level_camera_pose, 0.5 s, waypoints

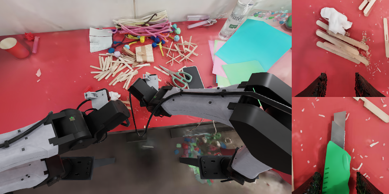R 13 566 261, -5 82 57, 100 -1 9, 42. L -140 497 159, 0 83 56, 96 -17 24, 35. Camera 582, -1 91 40, 100 1 0
R503641315495582557600499509042 L465624290500583556596483524035

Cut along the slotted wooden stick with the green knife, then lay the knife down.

R504636315495582558600499509000 L465625290500583556596484524034
